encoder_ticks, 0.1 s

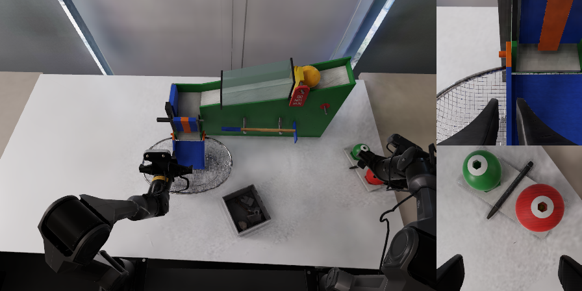R joints -23 93 -59 5 44 7, 320 -438 127, 29 -11 -95, -57 -82 -8, 82. L joints -36 97 -24 -43 -46 11, 356 199 103, 88 3 -46, 3 -100 -1, 17. Camera 3 0 875, 46 5 -89, 6 -100 -2
1783,3104,1378,2103,2549,2129,82,1644,3157,1772,1562,1524,2170,17

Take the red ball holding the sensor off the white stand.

1768,3136,1367,2063,2513,2145,83,1644,3157,1772,1562,1524,2170,17
